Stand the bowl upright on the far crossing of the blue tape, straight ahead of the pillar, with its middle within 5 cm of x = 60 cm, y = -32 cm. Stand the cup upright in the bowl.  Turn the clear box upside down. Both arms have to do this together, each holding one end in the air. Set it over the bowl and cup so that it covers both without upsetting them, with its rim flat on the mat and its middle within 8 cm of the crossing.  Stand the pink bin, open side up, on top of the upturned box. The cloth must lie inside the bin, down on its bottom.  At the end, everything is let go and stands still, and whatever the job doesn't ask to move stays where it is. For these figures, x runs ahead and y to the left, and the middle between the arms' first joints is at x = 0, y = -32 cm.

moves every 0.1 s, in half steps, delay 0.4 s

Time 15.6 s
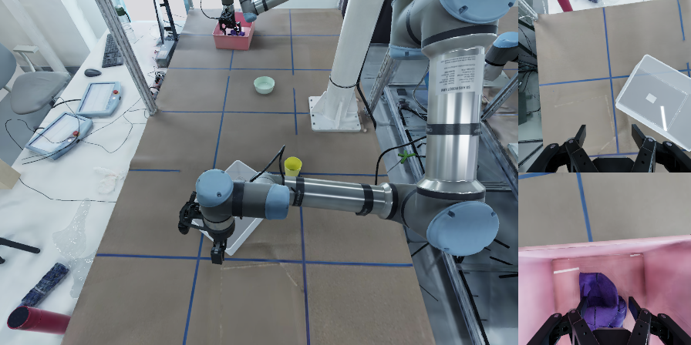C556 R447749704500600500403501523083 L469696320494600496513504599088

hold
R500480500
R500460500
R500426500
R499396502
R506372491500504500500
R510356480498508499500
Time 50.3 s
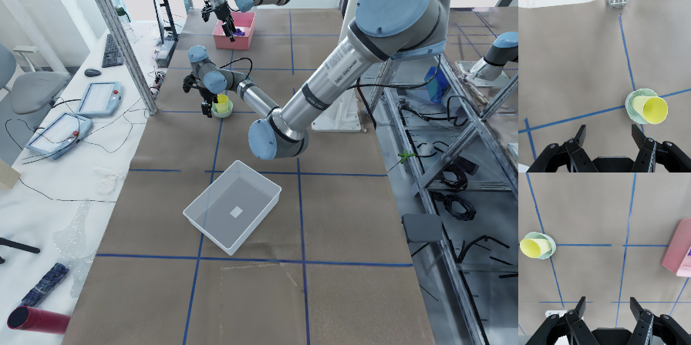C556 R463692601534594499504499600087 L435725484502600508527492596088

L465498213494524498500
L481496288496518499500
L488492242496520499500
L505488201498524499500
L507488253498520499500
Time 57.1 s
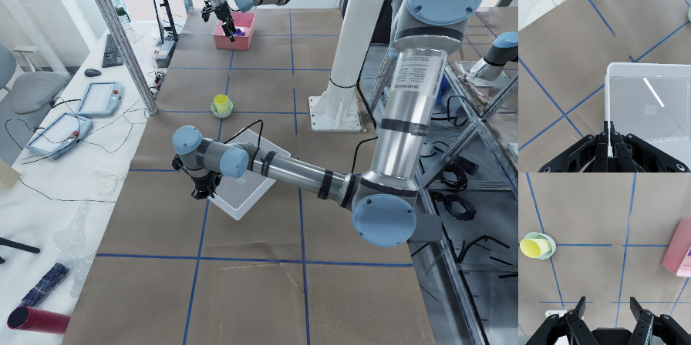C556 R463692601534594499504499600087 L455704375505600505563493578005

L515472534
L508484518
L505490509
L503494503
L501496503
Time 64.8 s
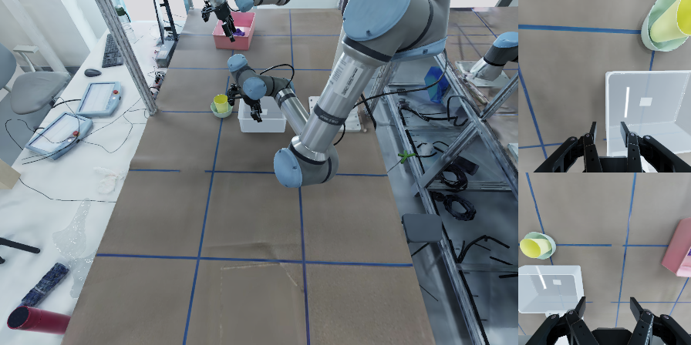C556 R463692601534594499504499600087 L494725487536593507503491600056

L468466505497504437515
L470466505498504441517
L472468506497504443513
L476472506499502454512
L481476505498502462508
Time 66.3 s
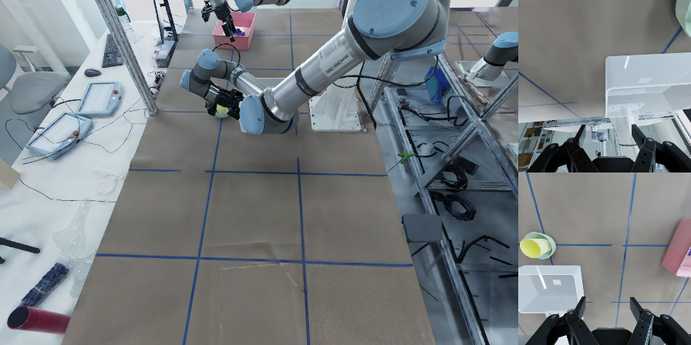C556 R463692601534594499504499600087 L486717488582557501504493600088

R599616363490492423500
R620620339488496416500
R630612330487500418500
R624594340488504427500
R603568371490504444500
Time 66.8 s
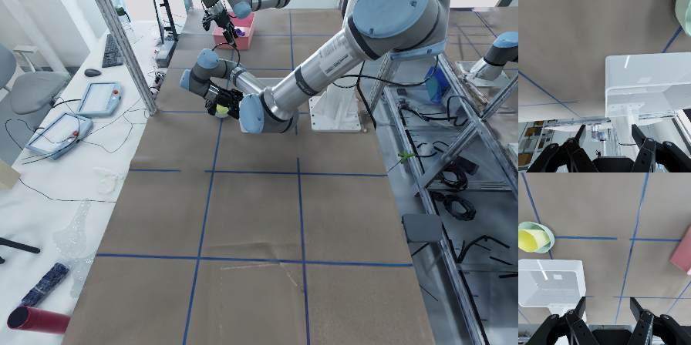C556 R470703590555584498501501600087 L486717488582557501504493600088

R571544412493504463500
R543524446495502479500
R524512471498502488500
R512506485
R506502491
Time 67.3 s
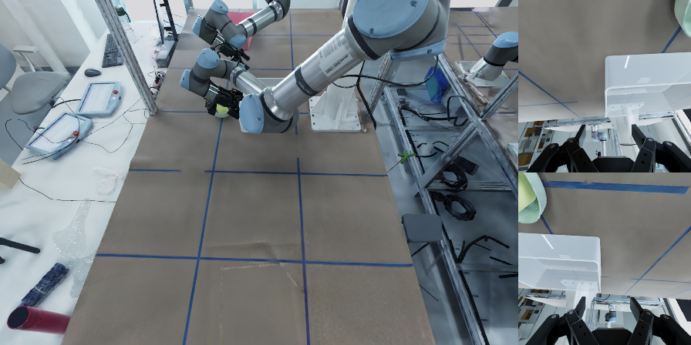C556 R486716569580560494503506600087 L486717488582557501504493600088

R504502495
R501500496
hold
hold
hold
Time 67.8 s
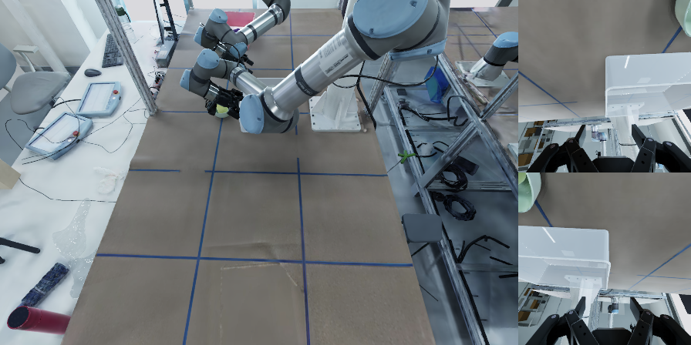C556 R488717567582557493504507600087 L486717488582557501504493600088

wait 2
R497512501500498500477 L500512500500500500477
R497524501500498500477 L499524502500500500477
R496534500500498500477 L497534501500500500477
R498534499 L499536502
R498534499500500500460 L503538503500500500460
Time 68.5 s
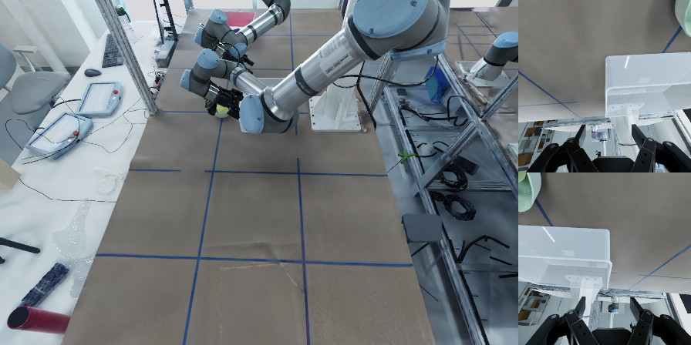C556 R488717567582557493504507600087 L486717488582557501504493600088

R498534499500500500473 L503536503500500500472
R498532499500500500472 L503536503500500500472
R498532499500500500472 L504534501500500500472
R498530499500500500483 L504532501500500500481
R500528500 L504530501
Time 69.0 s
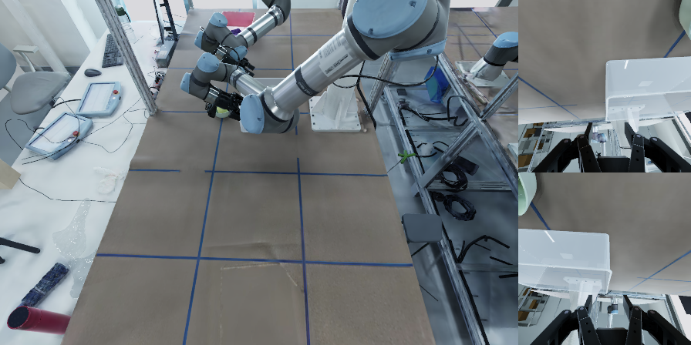C556 R488722567582557493503507600064 L485721488582557501503493600065

R500524500 L504528501
R500522500 L504524501
R500520500 L504522501
R500520500 L504520501
R500518500 L504520501
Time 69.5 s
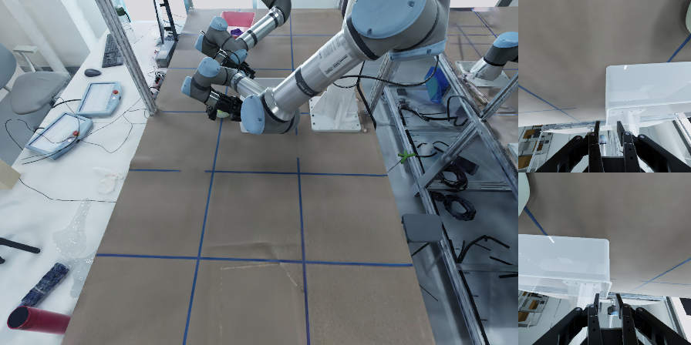C556 R488726566582557493503507600037 L485726488582557501503493600037

R500516500 L504518501
R500514500 L504516501
R500512500 L504514501
R500510500 L503512503
R500510500 L503512503
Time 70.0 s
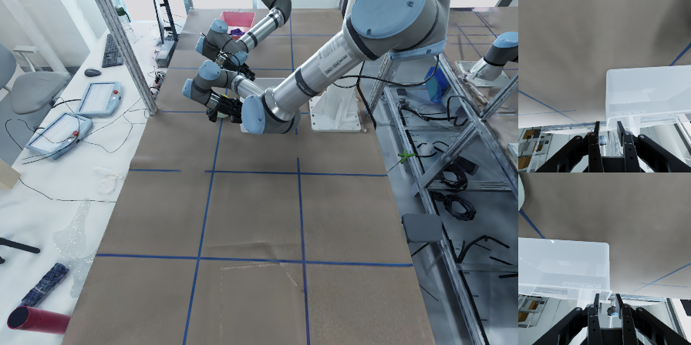C556 R488729566582557493503507600037 L485729488582557501503493600037

R500508500 L503510503
R500508500 L503510503
R500508500 L503508503
R500508500 L503508503
R500508500 L503508503
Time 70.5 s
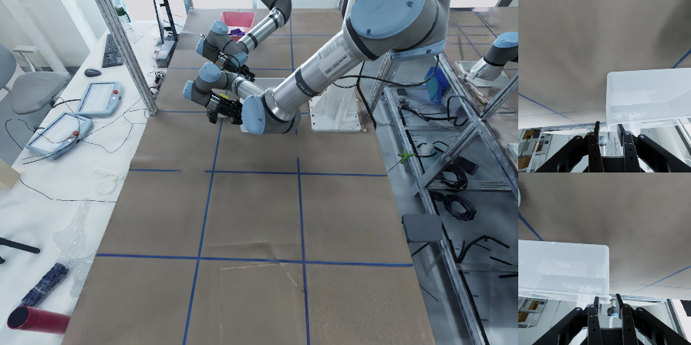C556 R488730567582557493503507600037 L485730488582557501503493600037

R500508500 L503508503
R501510498 L503510503
R501508498 L502508505
R501508498500500500463 L502508505500500500463
R500508500500500500463 L502508505500500500463
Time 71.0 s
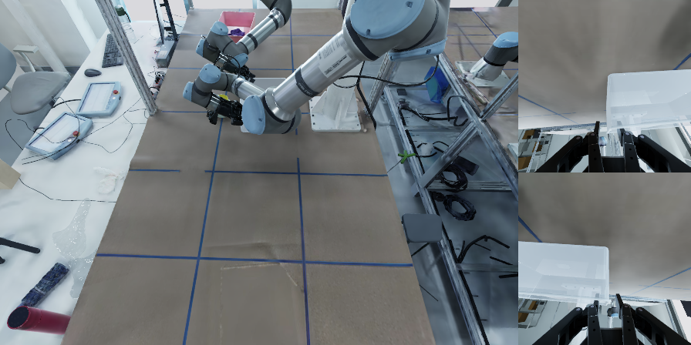C556 R488731567582557493503507600037 L485731488582557501503493600037

R500506500500500500463 L504506506500500500463
L504504506
R500502500500500500474 L505502504500500500471
R500502500500500500490 L503502503500500500487
R500502500500500500495 L504502501500502500495
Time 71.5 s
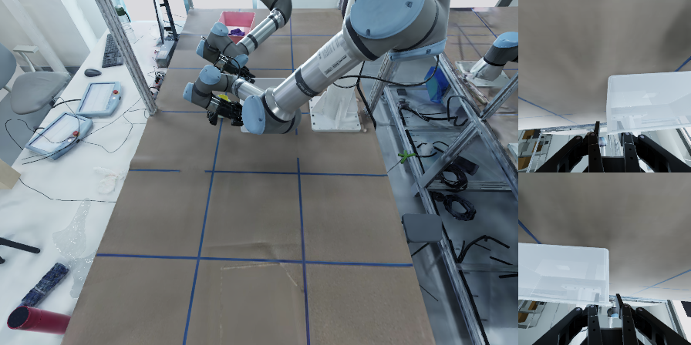C556 R488733567582557493503507600018 L485733488582557502503493600021

R500500500500500500495 L504502501500502500495
R500500500500500500495 L504502501500502500495
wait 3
R497476501500500504495 L499476502501500503495
R496454500502500507495 L497454501500500504495
R493410502501502513495 L495410502500500511495
R487372501502502518495 L488372502502500518495
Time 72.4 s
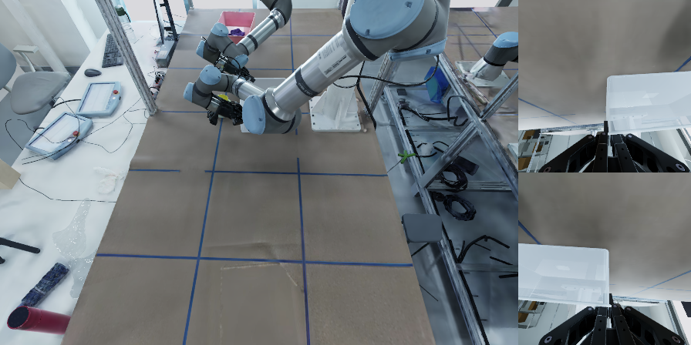C556 R488733566582557494503507600005 L485733488582558501504493600005

R485344500500502528495 L482342502502500529495
R483326500500502537495 L480324503502500538495
R486362499500502532495 L482360502502500533495
R485380500501500541495 L482378502503498540495
R483396500501500548495 L482396502502498548495
R480412501501500556495 L480412503504498555495
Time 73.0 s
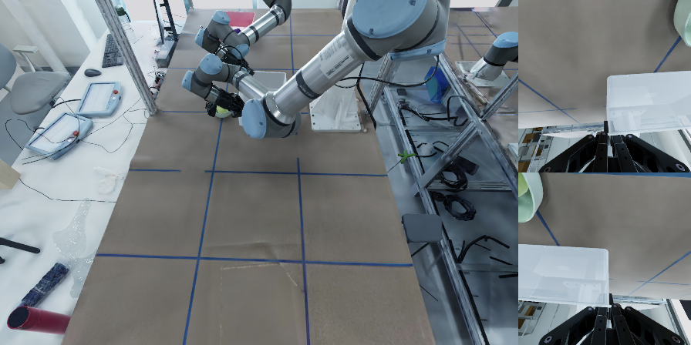C556 R486717567576564494503506600005 L484717488577564500505494600005

R478424500501500563495 L477422504505500562495
R477432499499500566495 L475432503504500566495
R477438499501502569495 L475438503505500569495
R477442499500502571495 L475440503504498571495
R477444499500502571495 L475442503504498571495
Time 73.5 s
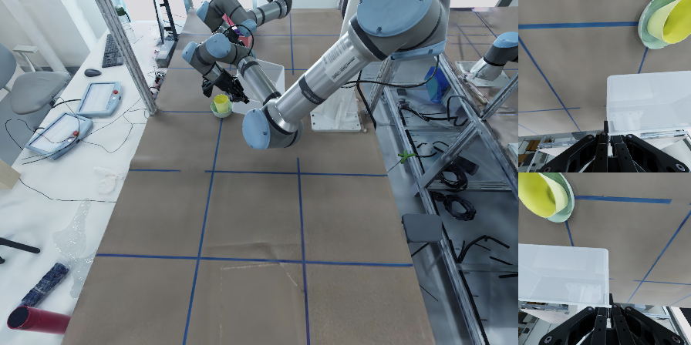C556 R484700567559581495501505600005 L482700488559581501506494600005

R477448499501502569495 L475446503505498569495
R475448499501500569495 L475448503505500569495
R472450500501500569495 L473450502505500569495
R472454500501500569495 L471454503505500569495
R470456499501500569495 L469456503505500569495
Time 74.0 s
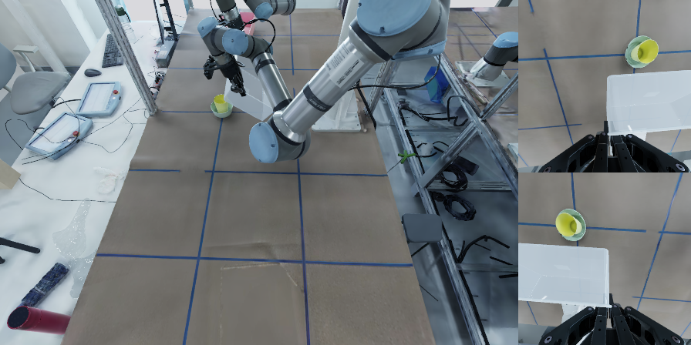C556 R480692567526596496499505600005 L478692489527596502508496600005

R468460500501500569495 L466458504505500569495
R466462499501500569495 L464462503504500571495
R466466499501500569495 L464464503504500571495
R464468499501500569495 L462468502504500571495
R462472498501500569495 L462470502503500568495
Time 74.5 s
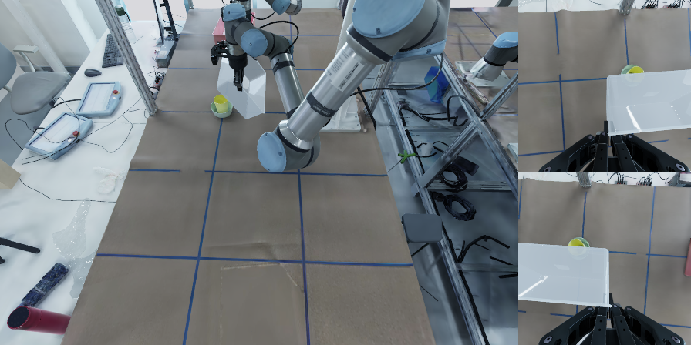C556 R476685567487599497497502600005 L473685489487599504510497599005

R461474500501500569495 L461474502503500568495
R460476499501500569495 L460476503503500568495
R460478499501500569495 L458478503505500569495
R460480499501500569495 L458480503505500569495
R458482498501500569495 L458484503505500569495
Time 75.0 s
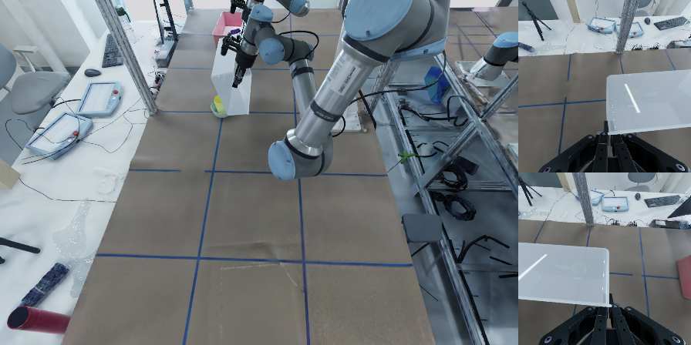C556 R470681567453588498496500600005 L467681489453588505511500599005

R457486500501500569495 L456486502505500569495
R455490499501500569495 L455490504505500569495
R455494499501500569495 L454496503503500568495
R455498499501500567495 L454500503503500568495
R455502499500500565495 L454502503502500565495
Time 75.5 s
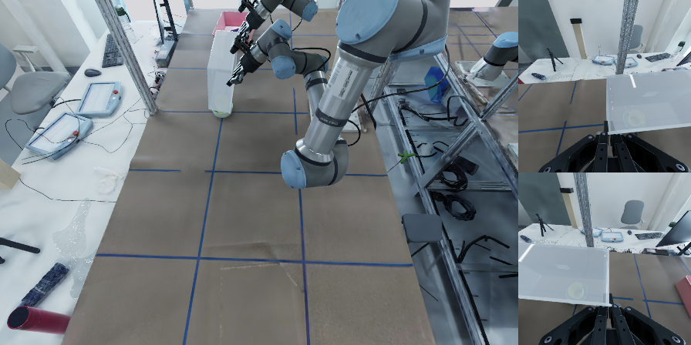C556 R463678567425566499497498600005 L460679489425565507511502599005

R464504499501500552495 L464504503503500553495
R466508499500500549495 L465508501502500548495
R466510499501500548495 L465510501503500546495
R468510500500500543495 L467512502503500542495
R466512499500500543495 L464514503502500544495
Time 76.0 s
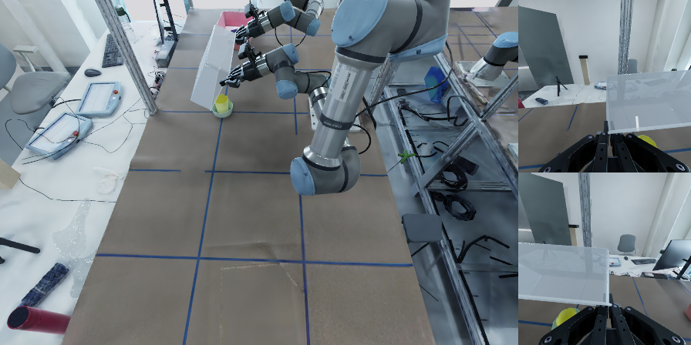C556 R456678567408539500498496600005 L453678489408538507510504599005

R464514499499500545495 L462514502502500544495
R464514499500500543495 L462516502502500544495
R462516498501500546495 L462516502502500544495
R461518500501500546495 L462518502501500546495
R463518500501500546495 L462518502502500544495
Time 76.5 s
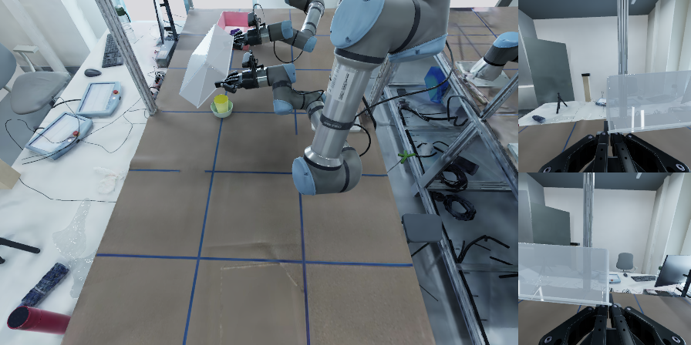C556 R450680567401513500499495600005 L447680489401513507508506599005

R472526500500500532495 L471526503502500533495
R478532500499500519495 L478532502501500520495
R485538500499500508495 L484540502501500509495
R487542499 L486544503
R489544500501500498495 L488546502501500498495
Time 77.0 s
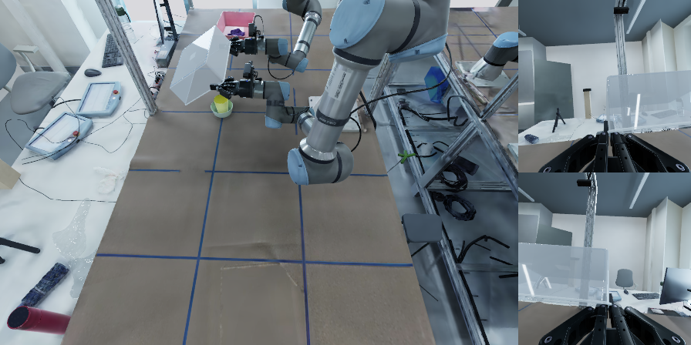C556 R444683567400491500500494600005 L442683489401491507507507600005

R490546498 L490548503
R492548499500500496495 L490548503500500496495
R494542500 L493542502
R496542499498498493495 L495542502498500493495
R498544499499500491495 L497544503500500489495
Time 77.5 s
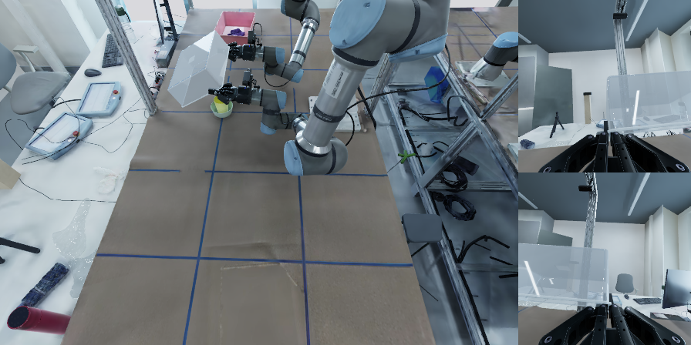C556 R443689567401489500501494600005 L440690489401489507507506600005

R498546499499500487495 L499546502499500487495
R501550498500500485495 L499550502500502485495
R501550498500500485495 L501550503500502485495
R503550499500500485495 L501550503500502485495
R503552499500500485495 L501550503500500485495
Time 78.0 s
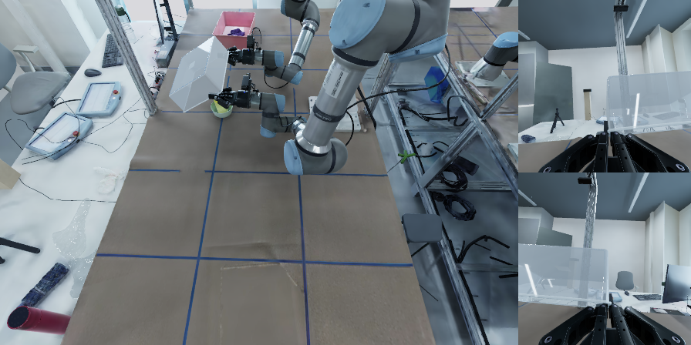C556 R442696567400493500500494600005 L439696489401493507507506600005

R503552499500498485495 L501550503500500485495
R503540499499498487495 L501540503499500487495
R503540499499498487495 L501540503499500487495
R503540499499500487495 L501540503499500487495
R503544499500500485495 L501544503500500485495
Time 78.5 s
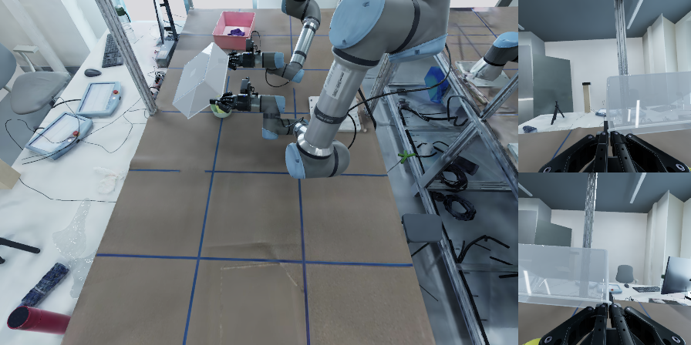C556 R442703567400500500500494600005 L439703489400500508508506600005

R503546499500500485495 L502548501500500485495
R503548499500500485495 L502550501500500485495
R503550499500500485495 L502550501500500485495
R503550499500500485495 L501550503500500485495
R503550499498500484495 L501550503500500483495
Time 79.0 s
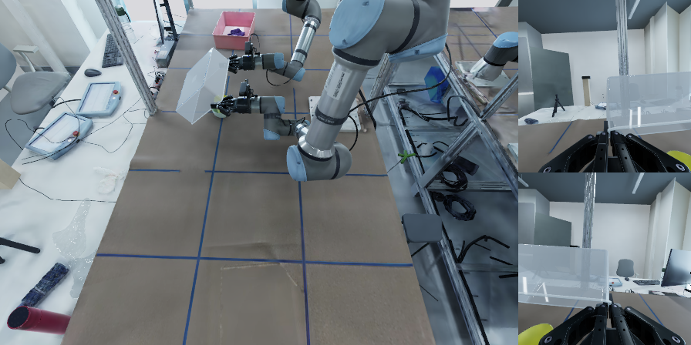C556 R442709567400507500499494600005 L440710489401507507508506600005

R503540499499500487495 L501540503499500487495
R503534499499500491495 L501534503499500491495
R503528499 L499528502
R501520498 L499520502
R501518498 L499518502
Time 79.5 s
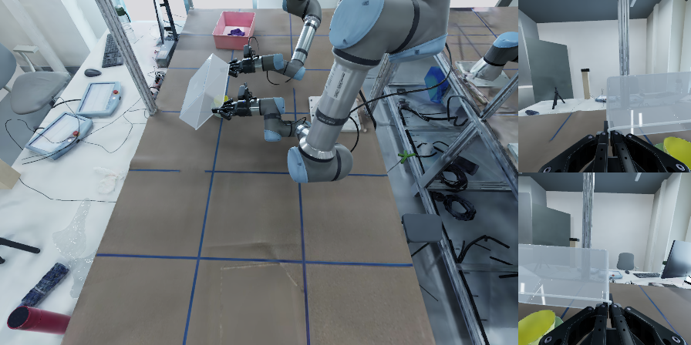C556 R443718567401516500499495600005 L440718489401516507508505600005

R500510500500500500521 L499512502501502498522
R500508500500500500521 L499508502501502498522
R500504500500500500521 L499504502501502498522
R501502498500500500521 L499502502500500500522
R501500498498500499515 L500502500500500500517
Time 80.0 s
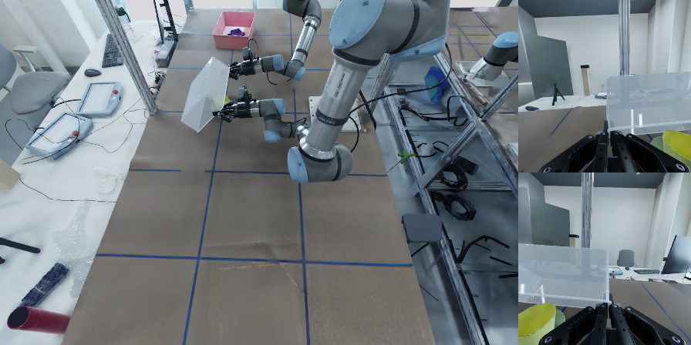C556 R443720567401517500499495600005 L440721489402517507508505600005

hold
hold
hold
hold
hold
